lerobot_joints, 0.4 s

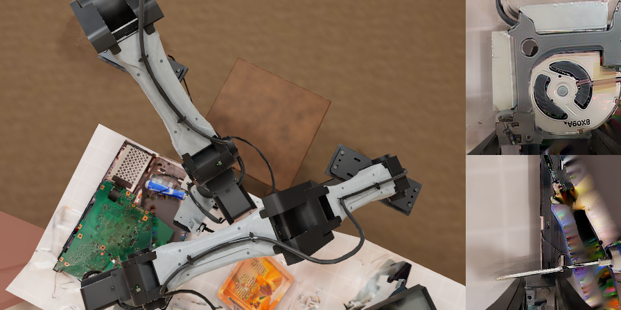R joints 61 110 71 -44 14 59, 217 -10 24, 27 -2 -96, 2 -100 2, 23. L joints -41 145 128 -58 -13 -41, 437 -25 24, 34 1 -94, 2 -100 0, 60. Camera 224 59 791, -15 -8 -99, -46 89 0
{"right_j1.pos": 60.6, "right_j2.pos": 109.7, "right_j3.pos": 71.3, "right_j4.pos": -44.4, "right_j5.pos": 14.3, "right_j6.pos": 58.6, "right_grip.pos": 23, "left_j1.pos": -41.3, "left_j2.pos": 144.8, "left_j3.pos": 127.9, "left_j4.pos": -58.2, "left_j5.pos": -13.2, "left_j6.pos": -40.6, "left_grip.pos": 61}

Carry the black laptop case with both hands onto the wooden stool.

{"right_j1.pos": 60.8, "right_j2.pos": 109.4, "right_j3.pos": 71.7, "right_j4.pos": -45.4, "right_j5.pos": 14.4, "right_j6.pos": 58.8, "right_grip.pos": 0, "left_j1.pos": -41.1, "left_j2.pos": 144.0, "left_j3.pos": 127.3, "left_j4.pos": -58.7, "left_j5.pos": -13.3, "left_j6.pos": -39.9, "left_grip.pos": 18}
